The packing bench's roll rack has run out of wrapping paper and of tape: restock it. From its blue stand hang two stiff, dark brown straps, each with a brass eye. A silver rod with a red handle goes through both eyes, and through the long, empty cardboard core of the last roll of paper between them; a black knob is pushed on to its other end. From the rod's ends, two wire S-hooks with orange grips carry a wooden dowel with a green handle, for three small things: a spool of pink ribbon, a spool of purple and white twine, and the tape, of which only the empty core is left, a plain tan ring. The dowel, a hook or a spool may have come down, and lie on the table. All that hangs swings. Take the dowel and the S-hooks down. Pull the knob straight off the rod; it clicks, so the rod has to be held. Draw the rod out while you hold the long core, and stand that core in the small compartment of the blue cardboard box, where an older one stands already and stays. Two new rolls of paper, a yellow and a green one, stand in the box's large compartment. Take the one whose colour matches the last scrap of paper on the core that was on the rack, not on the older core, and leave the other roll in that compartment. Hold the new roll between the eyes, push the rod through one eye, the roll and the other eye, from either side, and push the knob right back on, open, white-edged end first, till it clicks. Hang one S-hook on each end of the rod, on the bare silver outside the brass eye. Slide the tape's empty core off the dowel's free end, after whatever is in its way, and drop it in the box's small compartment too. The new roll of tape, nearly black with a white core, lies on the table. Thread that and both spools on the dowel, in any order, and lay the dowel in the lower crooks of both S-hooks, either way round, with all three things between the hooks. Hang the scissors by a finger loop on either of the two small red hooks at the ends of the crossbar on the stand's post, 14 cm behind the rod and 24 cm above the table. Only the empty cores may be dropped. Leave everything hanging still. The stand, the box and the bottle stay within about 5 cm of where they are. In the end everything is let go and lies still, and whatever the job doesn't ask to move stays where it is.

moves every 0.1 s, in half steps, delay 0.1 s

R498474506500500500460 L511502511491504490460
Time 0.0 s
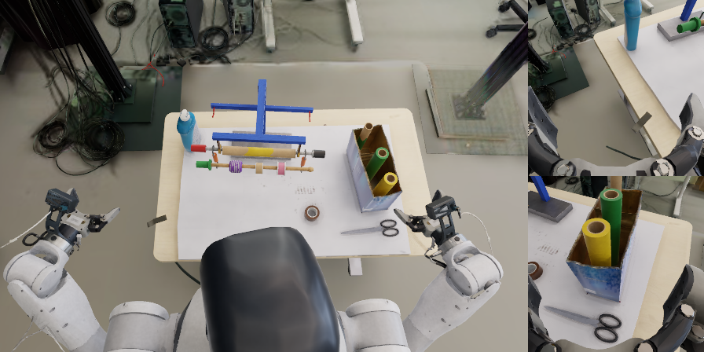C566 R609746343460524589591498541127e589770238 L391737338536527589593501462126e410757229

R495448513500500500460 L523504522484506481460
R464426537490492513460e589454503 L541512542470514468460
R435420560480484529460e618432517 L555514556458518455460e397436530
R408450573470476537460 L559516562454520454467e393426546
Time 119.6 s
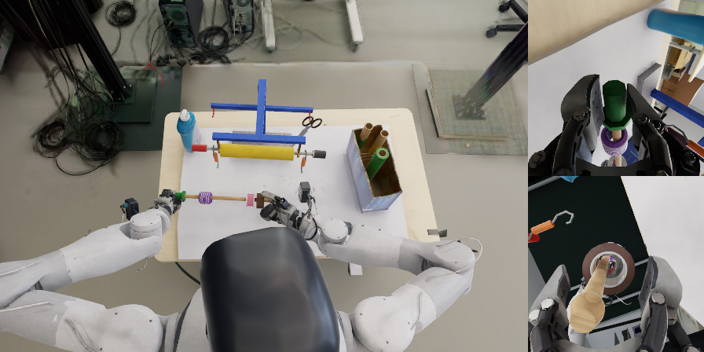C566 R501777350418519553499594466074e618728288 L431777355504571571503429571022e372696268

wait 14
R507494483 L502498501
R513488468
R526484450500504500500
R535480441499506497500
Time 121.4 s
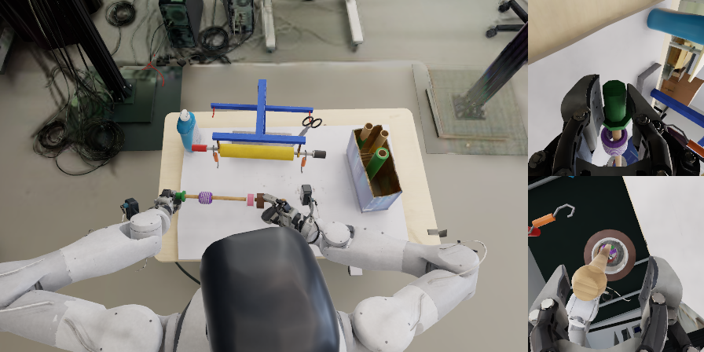C566 R503775346418519554499594467074e621727285 L431777355504571571503429571022e372696268

R568490469499522493500
R598498503498538488500
R600504519498542488500 L504496501
R584504521498536488500 L507494503
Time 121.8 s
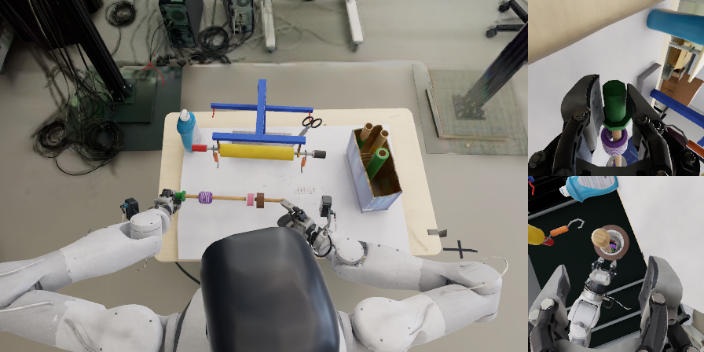C566 R520773343434524571499594466074e628722273 L431777355504571570503429571022e372696269

R559504515499524491500 L525476512
R538502509500516496500e506500479 L539460520499498502490
R518502503499508497500 L551446529
R506502500 L553444530
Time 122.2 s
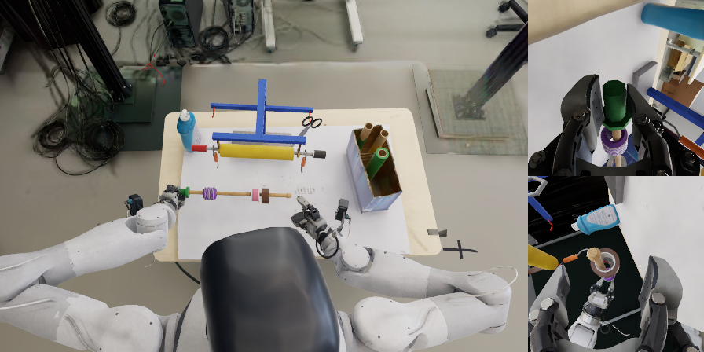C566 R529774345445527579499594466074e629721269 L436772357502572570502430572022e374695273

L553448530
L550452531
L544464535
L538472539
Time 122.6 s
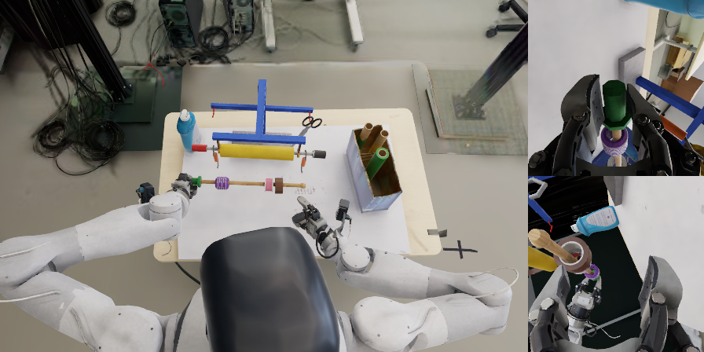C566 R529774346445528579499594466074e629721268 L446763363502572570502430572022e378694282

L529484535e523510535
L520490530e517514526
L509500514
L503502503
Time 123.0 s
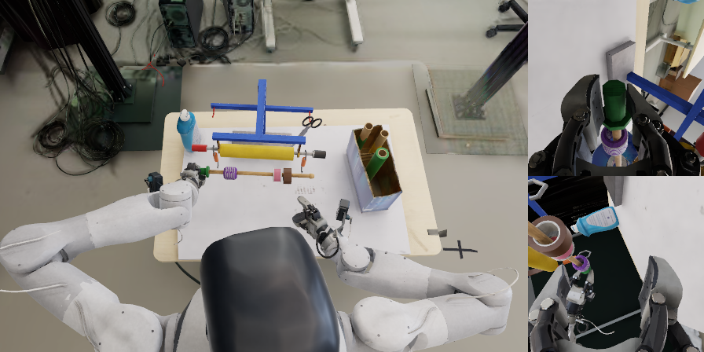C566 R529774346445528579499594466074e629721268 L452759369503571570503430571022e381694289

hold
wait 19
L498500506
L497498512
L499498519
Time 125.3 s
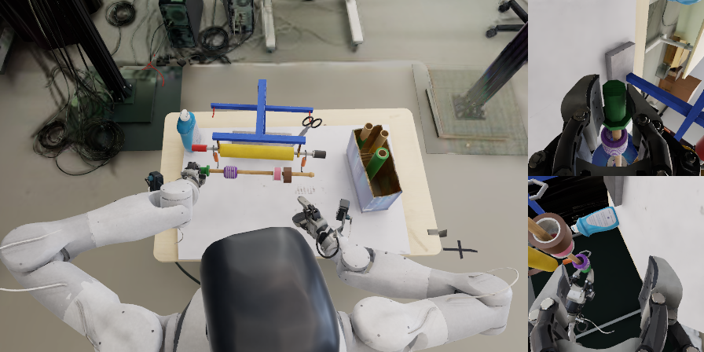C566 R529774346445528579499594466074e629721268 L451760370502571570502430571022e382695289

L501498524
L501500529
L503504531
L502504522
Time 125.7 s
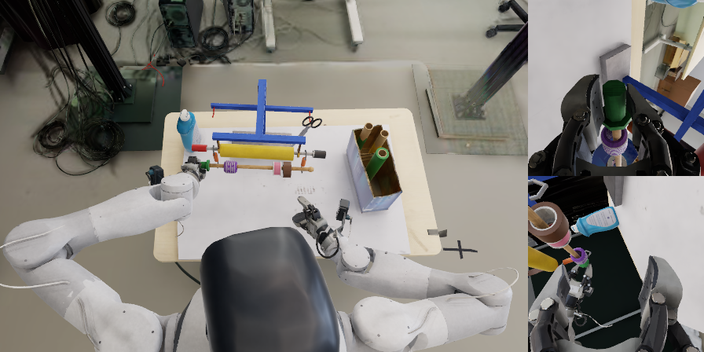C566 R529774346445528579499594466074e629721268 L451760375502571570502430571022e383695291

L502506512
L501514503
L501522498
L501526498
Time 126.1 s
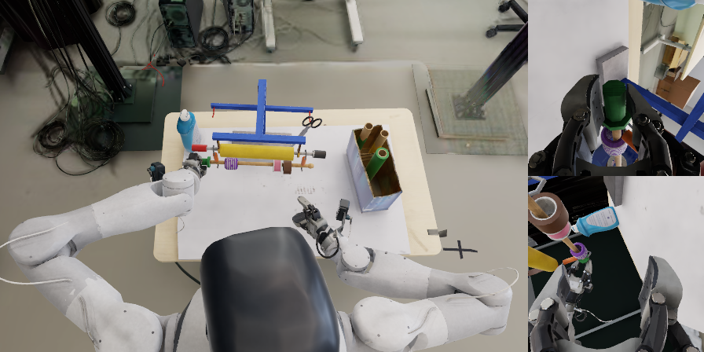C566 R529774346445528579499594466074e629721268 L451761377502571571502429571022e385695293

L501526498
L501516498
L499508497
hold
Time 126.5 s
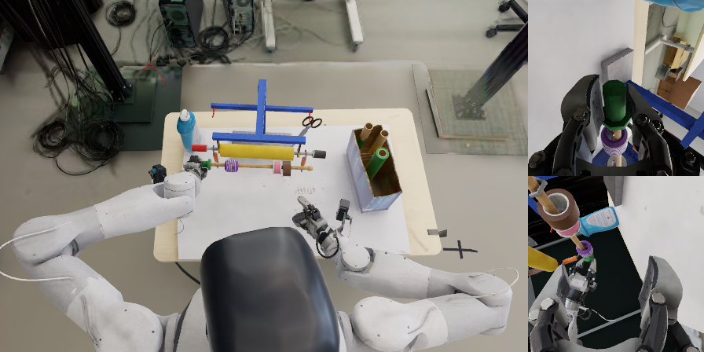C566 R529774346445528579499594466074e629721268 L451765377502571570502430571022e385697293

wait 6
L500500500499498502525
L500498500501498503525
L503498499502500501520
hold
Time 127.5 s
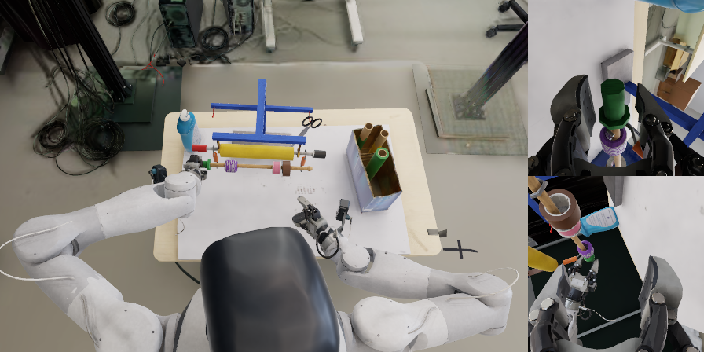C566 R529774346445528579499594466074e629721268 L451765377501571571503429571045e385696293

L500488485
L498476473
L489462457
L482454443
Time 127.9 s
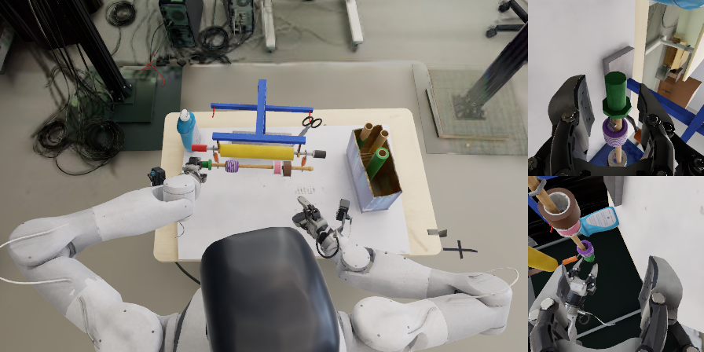C566 R529774346445528579499594466074e629721268 L451762373501571570502430571045e383695290

L461468437
L442482436
L449496449
L468498466
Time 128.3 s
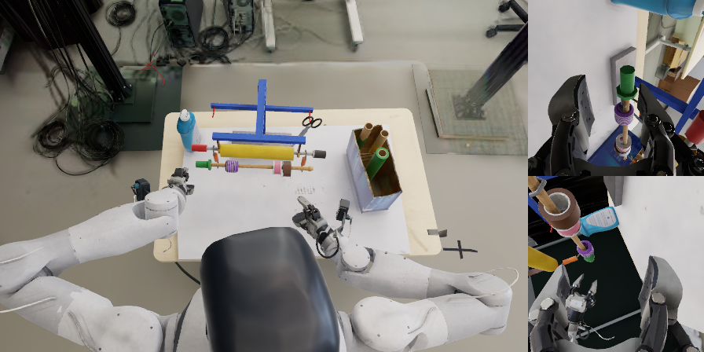C566 R529774346445528579499594466074e629721268 L442757361501571571502429571045e375693278

L487500484
L496500494
hold
hold
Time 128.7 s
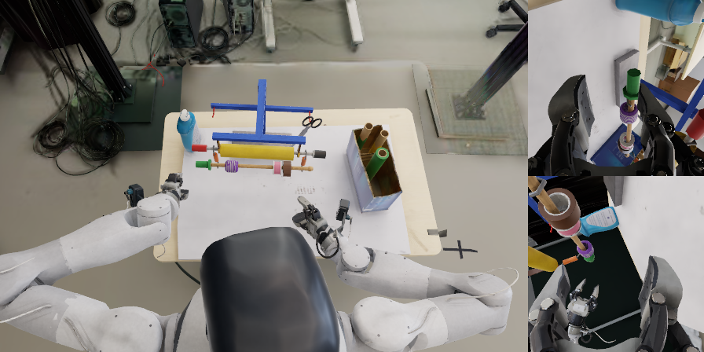C566 R529774346445528579499594466074e629721268 L440757358502571571502429571045e373693272

hold
hold
hold
hold
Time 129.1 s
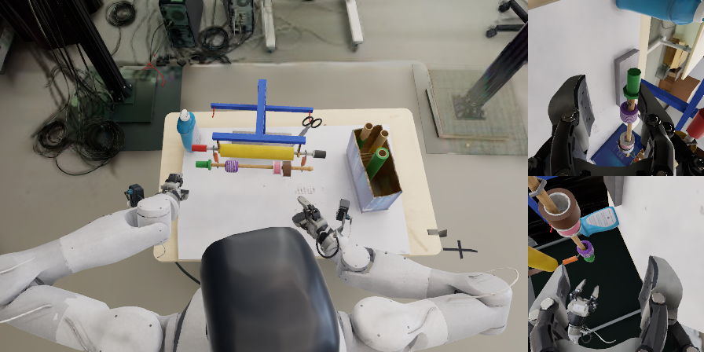C566 R529774346445528579499594466074e629721268 L440757358502571571502429571045e373693272

hold
hold
hold
hold
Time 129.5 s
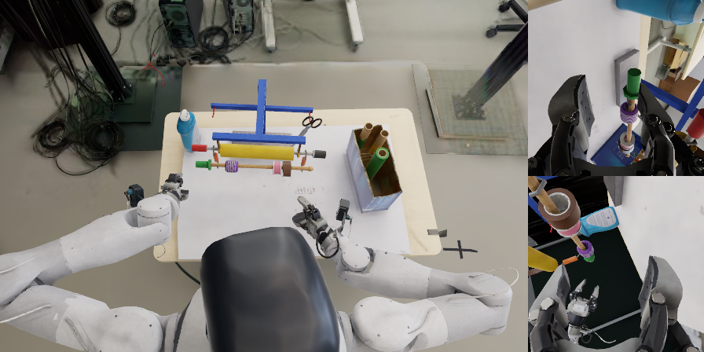C566 R529774346445528579499594466074e629721268 L440757358501571571502429571045e373693272

hold
hold
hold
hold
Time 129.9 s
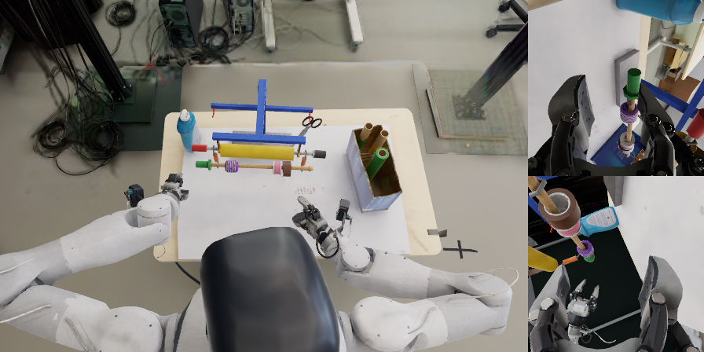C566 R529774346445528579499594466074e629721268 L440757358501571571503429571045e373693272

done
